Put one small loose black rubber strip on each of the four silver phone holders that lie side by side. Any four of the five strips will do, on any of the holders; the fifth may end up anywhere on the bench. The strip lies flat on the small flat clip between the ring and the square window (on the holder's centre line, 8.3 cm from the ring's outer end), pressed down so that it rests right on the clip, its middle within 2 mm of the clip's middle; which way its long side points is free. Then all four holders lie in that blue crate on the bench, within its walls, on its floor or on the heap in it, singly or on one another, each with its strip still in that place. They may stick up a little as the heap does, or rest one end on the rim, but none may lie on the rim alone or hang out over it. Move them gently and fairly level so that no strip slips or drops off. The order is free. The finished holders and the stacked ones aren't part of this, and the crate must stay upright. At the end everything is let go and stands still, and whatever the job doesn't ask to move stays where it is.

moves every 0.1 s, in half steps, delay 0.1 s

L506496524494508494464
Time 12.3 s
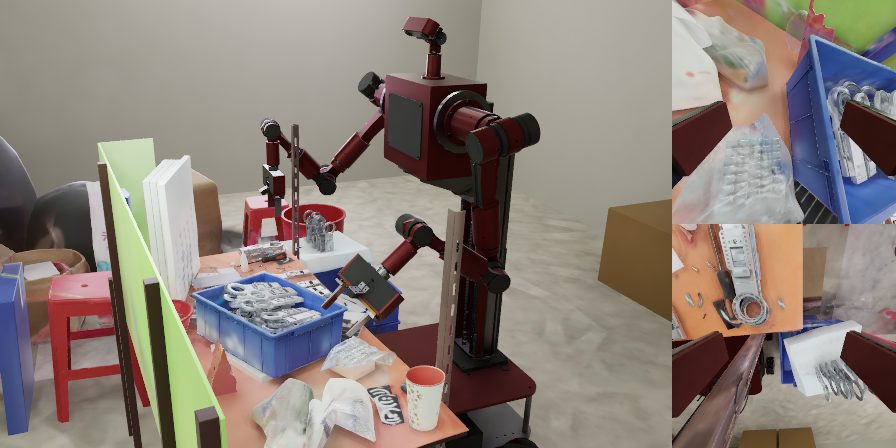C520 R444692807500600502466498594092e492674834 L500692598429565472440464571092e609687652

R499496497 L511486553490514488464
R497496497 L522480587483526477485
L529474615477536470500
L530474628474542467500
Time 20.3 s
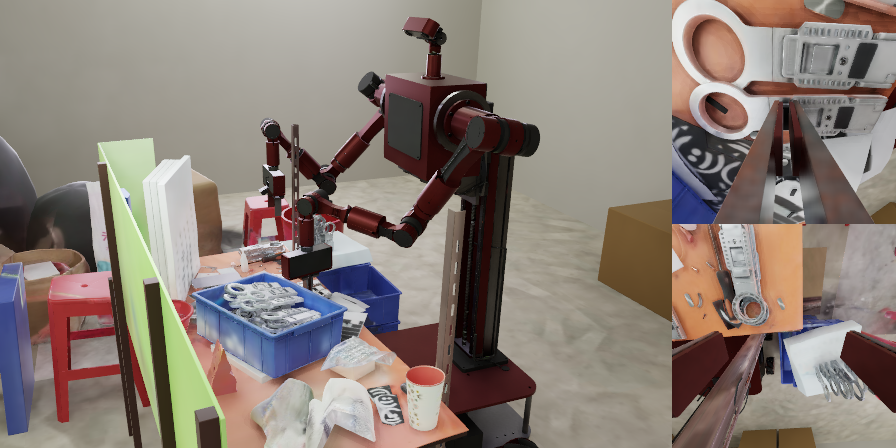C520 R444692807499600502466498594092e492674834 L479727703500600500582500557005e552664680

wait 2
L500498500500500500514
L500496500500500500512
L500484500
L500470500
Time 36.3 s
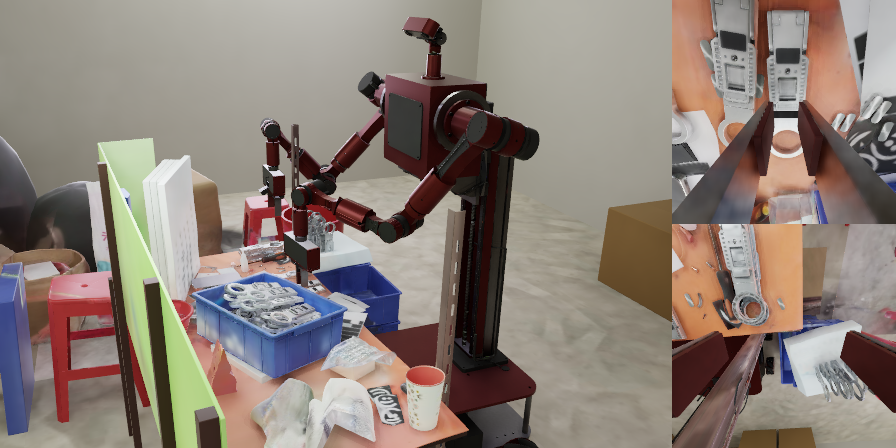C520 R444692807499600502466498594092e492674834 L474722713500600505552504415020e542659673

L497520497
L498524499
L500520500
L500516500
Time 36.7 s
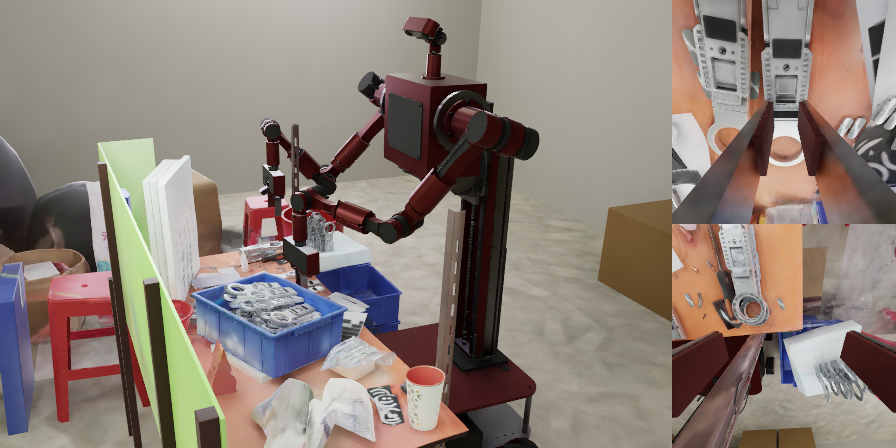C520 R444692807499600502466498594092e492674834 L473726712500600505553504415020e542659672

L500512500
L500510500
L500508500
L501506498
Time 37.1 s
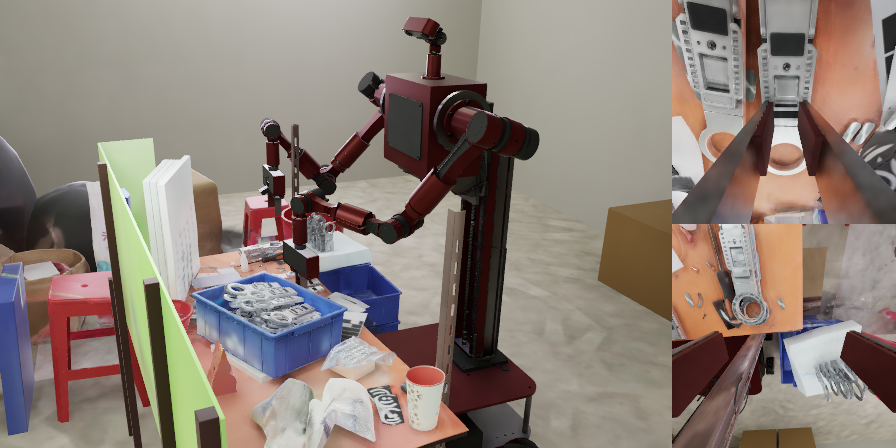C520 R444692807499600502466498594092e492674834 L473728712500600505553504415020e542659672

hold
hold
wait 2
L500500500500500500514
L500498500500500500510
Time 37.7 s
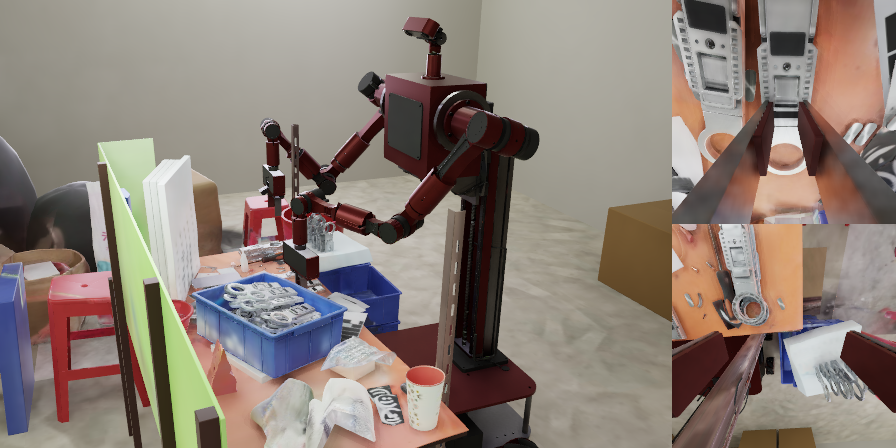C520 R444692807499600502466498594092e492674834 L473729712500600505553504415027e542659672

L501486498
L501474498
L500482500
L500496500
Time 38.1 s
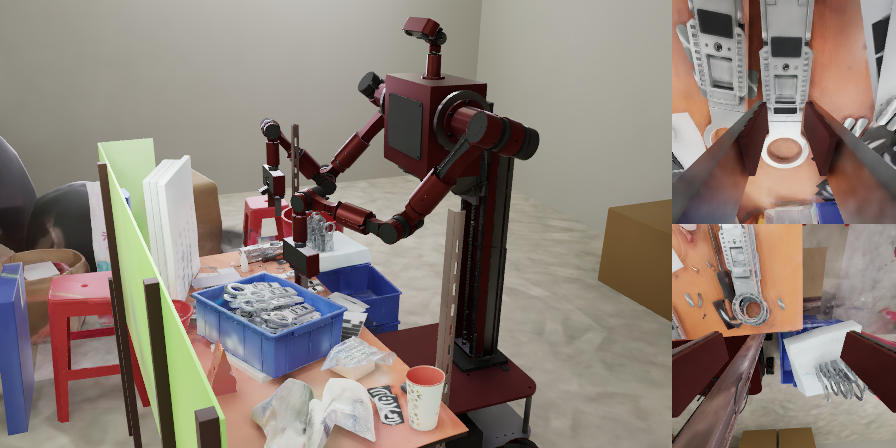C520 R444692807499600502466498594092e492674834 L473726712500600505553504415030e542660672

hold
hold
L500500500500500500470
L500502500500500500471
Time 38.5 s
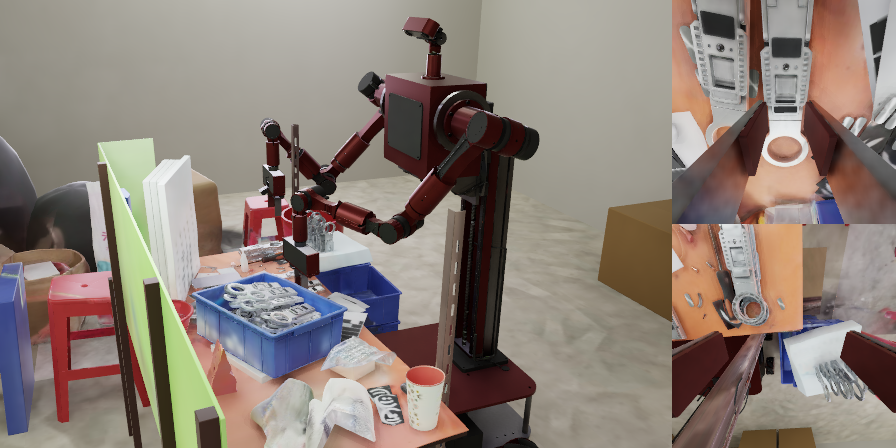C520 R444692807499600502466498594092e492674834 L473726712500600505553504415019e542660672

L499508502500500500493
L500514500
L500514500
L500512500
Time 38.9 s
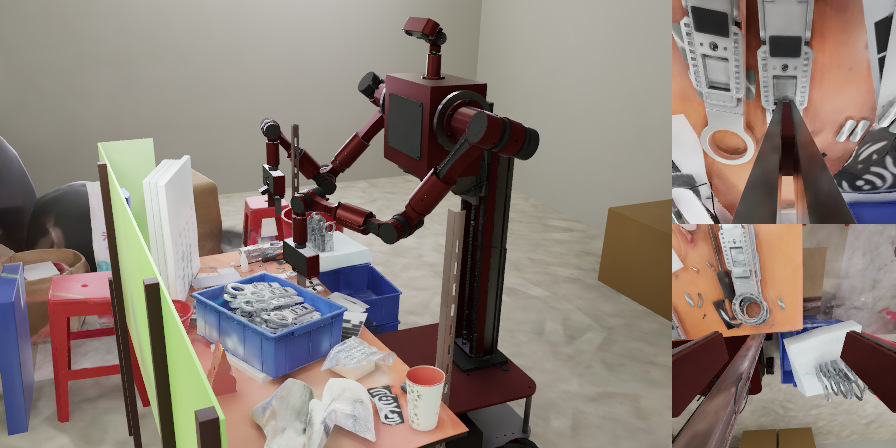C520 R444692807499600502466498594092e492674834 L473728712500600505553504415000e542659672

L500508500
L500506500
L500504500
hold
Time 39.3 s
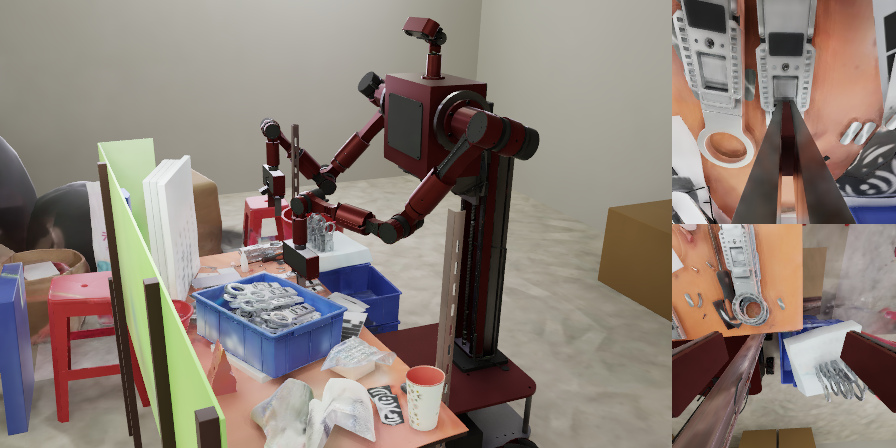C520 R444692807499600502466498594092e492674834 L473728712500600505553504415000e542659672

L501490498
L500478500
L500486500
hold
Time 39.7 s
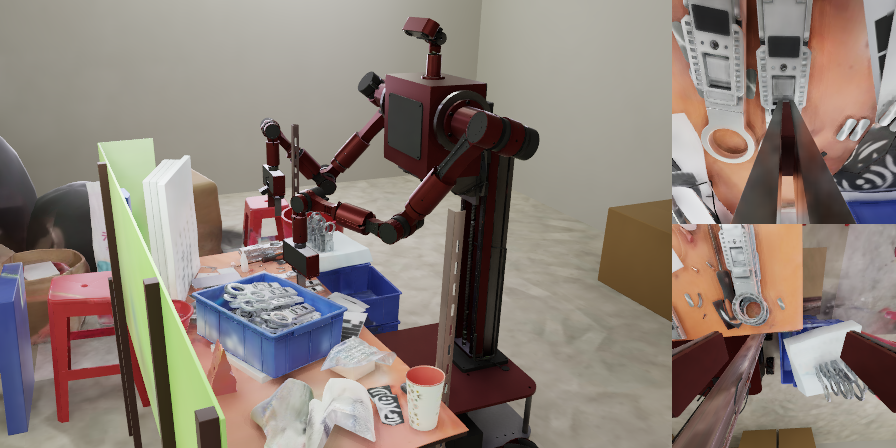C520 R444692807499600502466498594092e492674834 L473727712500600504553504415000e542659672

hold
hold
L491500488499500502531
L480498478499502504531
L467502463498502506515
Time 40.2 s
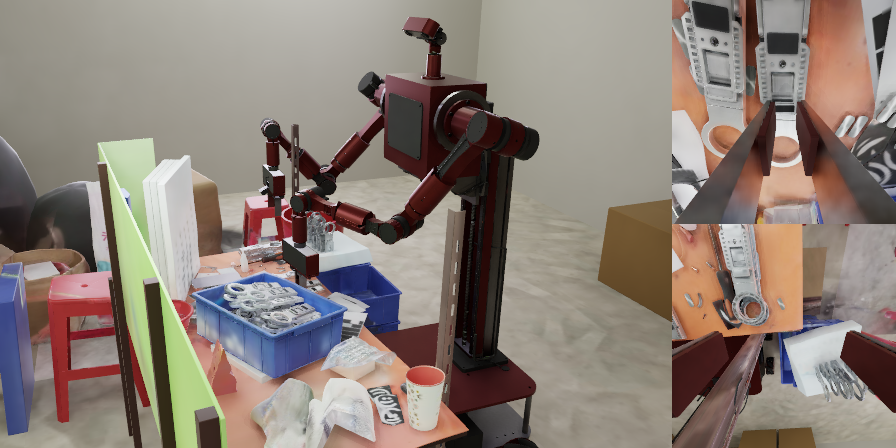C520 R444692807499600502466498594092e492674834 L472726710499600504552504415032e541659671

L457504453497502508500
L466506458497502508500
L475506470498502506500
L486514484
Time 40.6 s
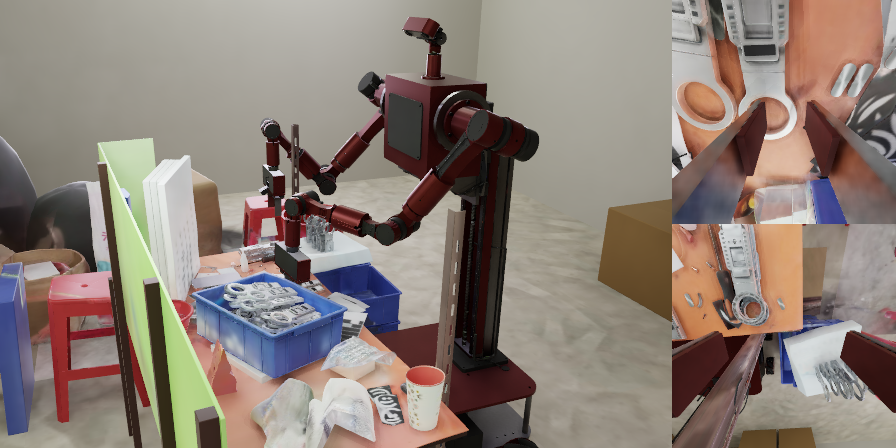C520 R444692807499600502466498594092e492674834 L465728702494600502551505414032e539659666

L496520494
L500518500
L500512500
L500508500
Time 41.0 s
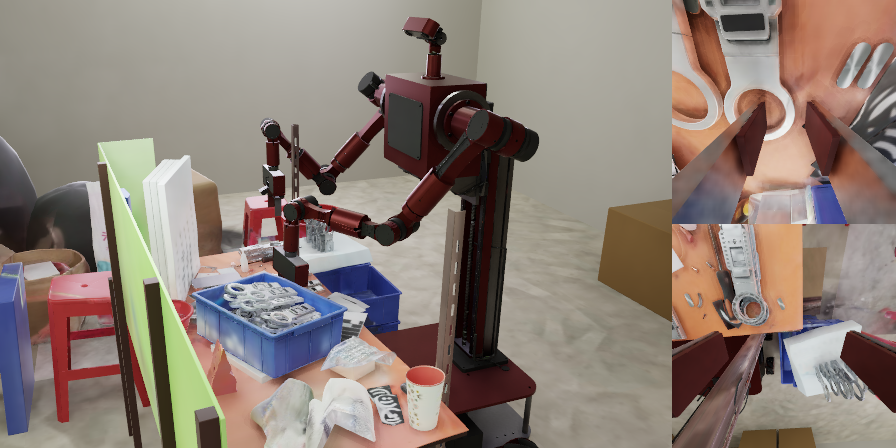C520 R444692807499600502466498594092e492674834 L464730701494600502551505414032e539659666

L500506500
hold
hold
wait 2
L500502500500500500491
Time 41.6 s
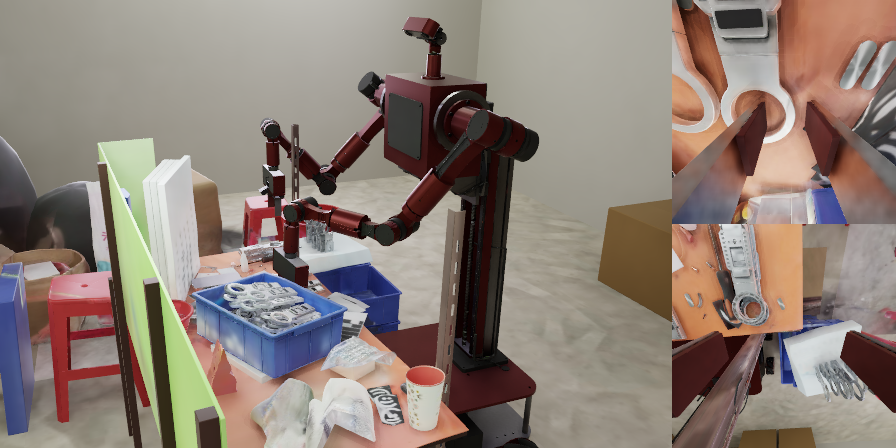C520 R444692807499600502466498594092e492674834 L464731701494600502551505414032e539659666

L500502500500500500491
L500502500500500500483
L500502500500500500484
L500476500500500500488
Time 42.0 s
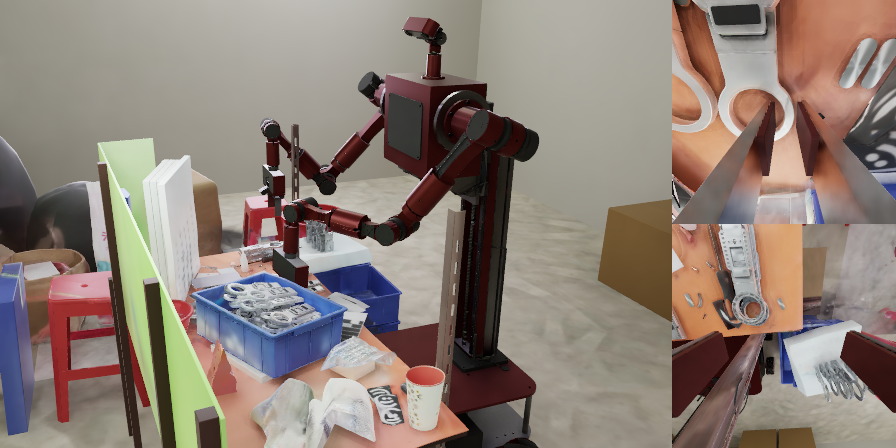C520 R444692807499600502466498594092e492674834 L464731701494600502551505414015e539659666

L501450503500500500490
L510428502497494501491
L515414501497490501495
L521392495495484502495
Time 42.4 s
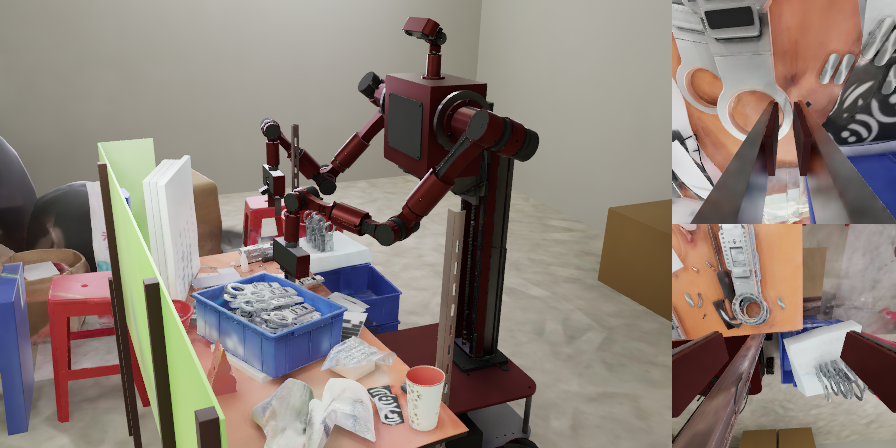C520 R444692807499600502466498594092e492674834 L465720701494600501553504415012e539658666

L528374487493480502495
L526376458493480502490
L521384431492478504490
L509412399492480504490
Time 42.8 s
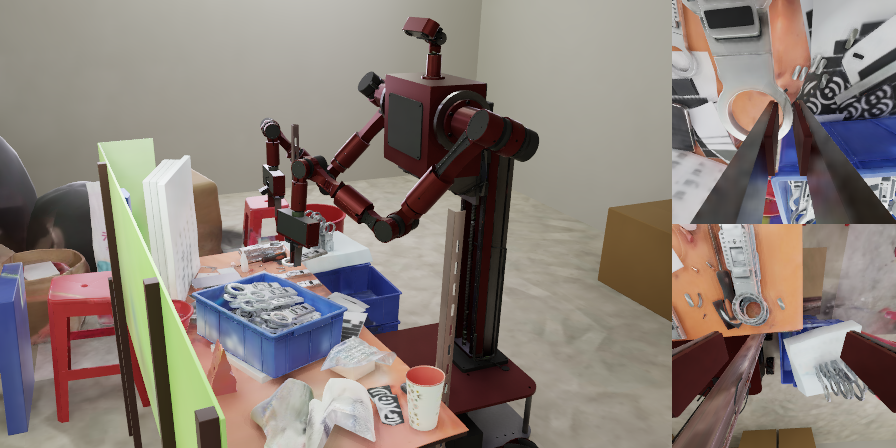C520 R444692807499600502466498594092e492674834 L470695695492600495564501423012e538657667

L501438379495484502490
L496468365495486502490e486502414
L489486360495490502490e491504401
L488496357495490502490
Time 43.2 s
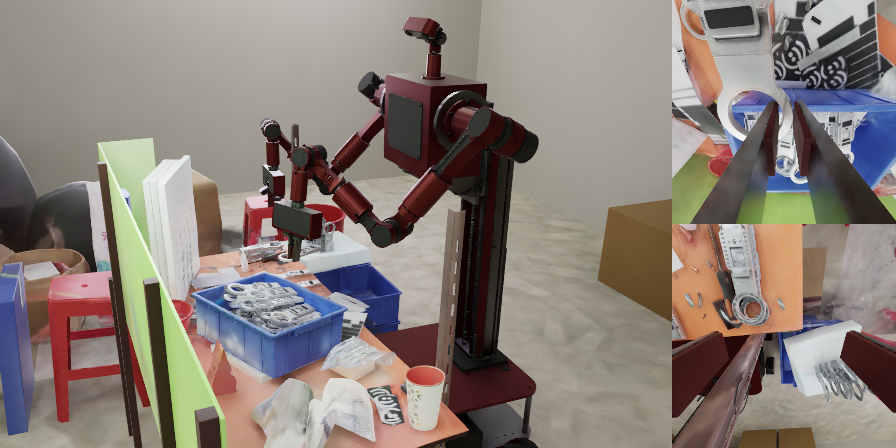C520 R444692807499600502466498594092e492674834 L470683666491599489574499432012e535657652

L488498357497490501490
L488500357497492501490
L486498357497492503490
L486498361497492503490
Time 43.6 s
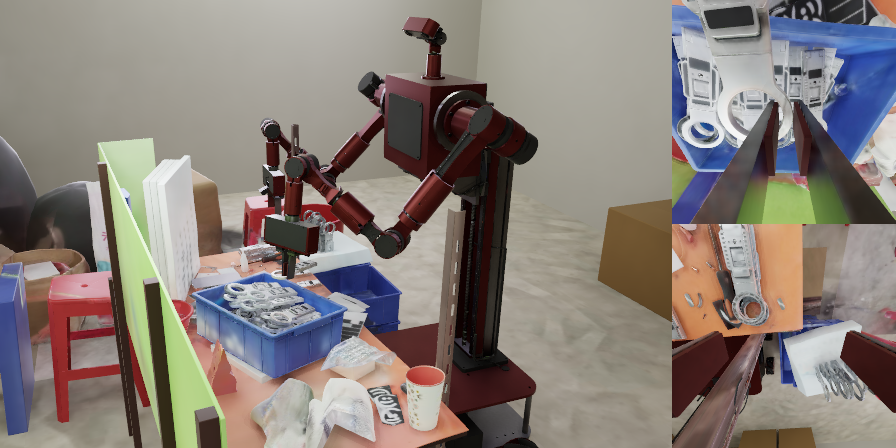C520 R444692807499600502466498594092e492674834 L467683636491599487578499437012e536656633

L487500364497490501490
L490500397497492501490e507482428
L493498430e506486447
L497498467
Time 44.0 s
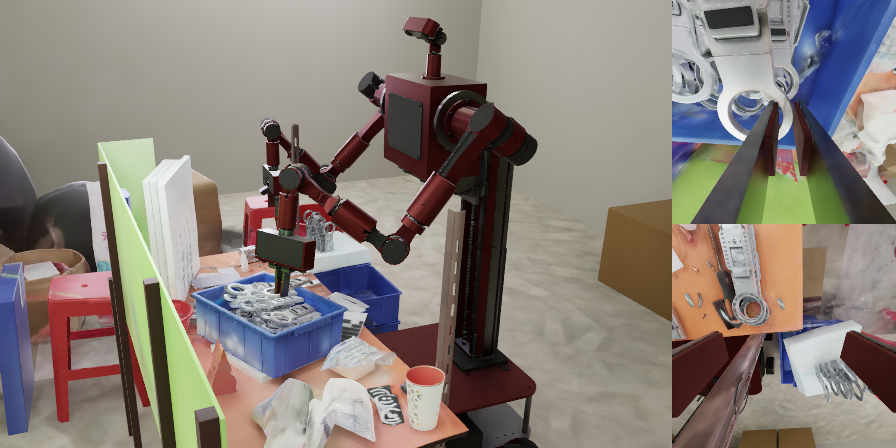C520 R444692807499600502466498594092e492674834 L466683615491598485581499441012e537654620

L499500491
hold
hold
L502524501492502504490
L504550501485506507490
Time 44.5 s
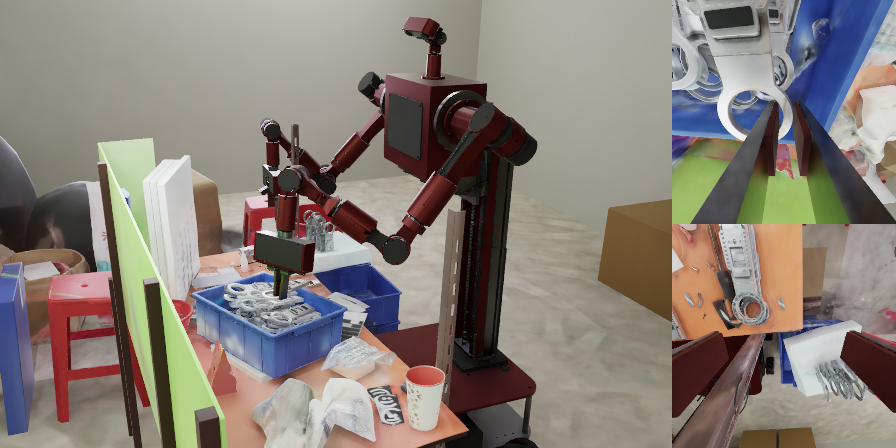C520 R444692807499600502466498594092e492674834 L465684613489598483580499440012e539655618

L506554500485506505490
L506542500490504505490
L504526499
L503516499
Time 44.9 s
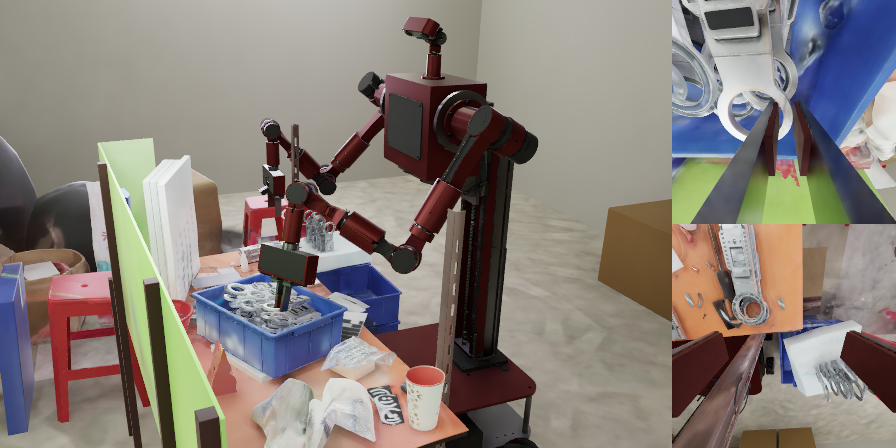C520 R444692807499600502466498594092e492674834 L466693613485596476578497437012e544660618

L500508500
hold
hold
hold
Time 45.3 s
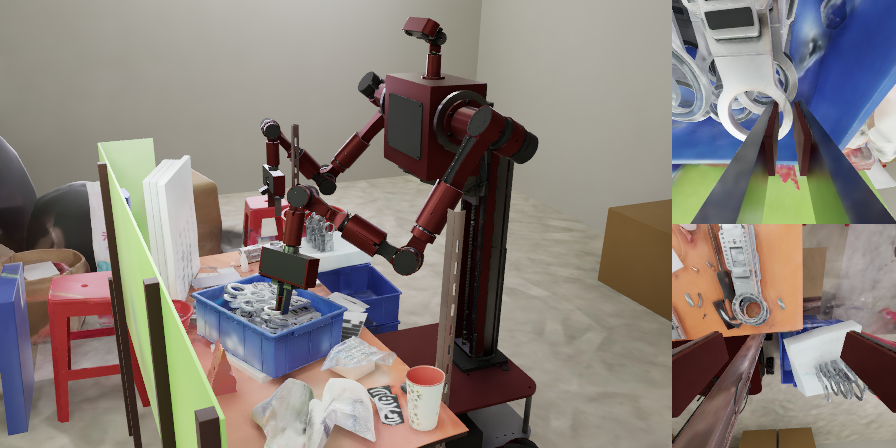C520 R444692807499600502466498594092e492674834 L466694613485596476578497437012e545660618

L500494500500500500514
L501488503500500500513
L502470511511500493500
L504454518520498486500
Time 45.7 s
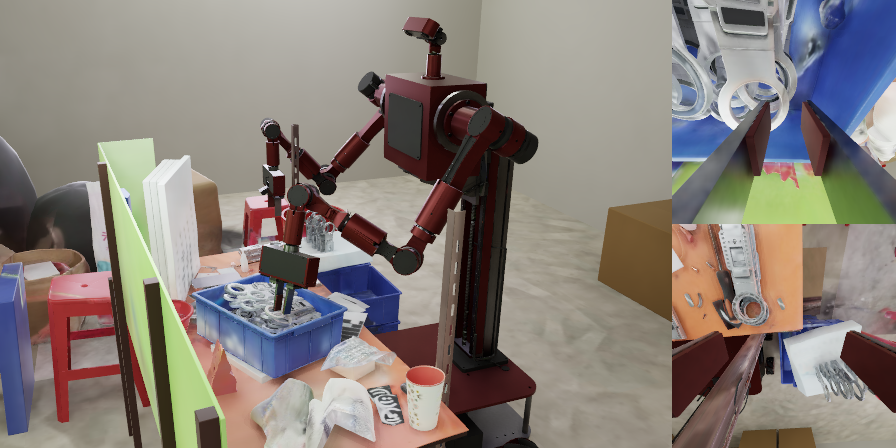C520 R444692807499600502466498594092e492674834 L467692614487597478578497438025e543659620

L507462551518492492500
L511480582511486498500
L516492614510482497500
L518492632507480498500
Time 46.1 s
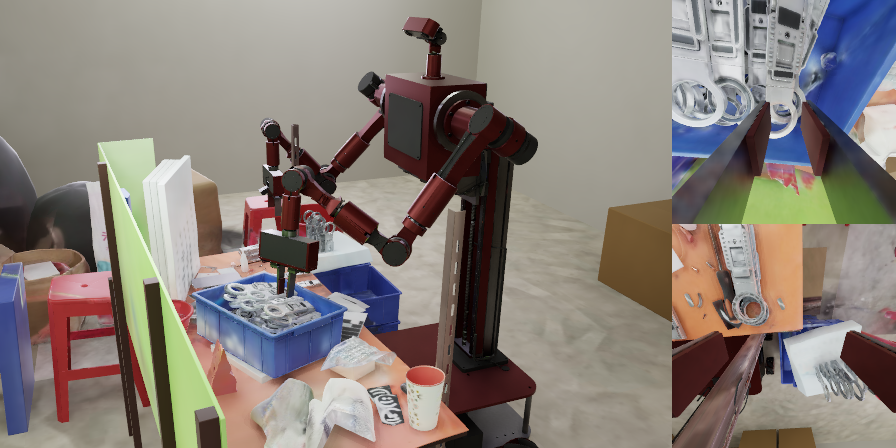C520 R444692807499600502466498594092e492674834 L468686626492599487583499444025e538657627

L519494641507480498500
L522494640507480498500
L516504640509478499500e500502594
L511516640509476499500e505500591
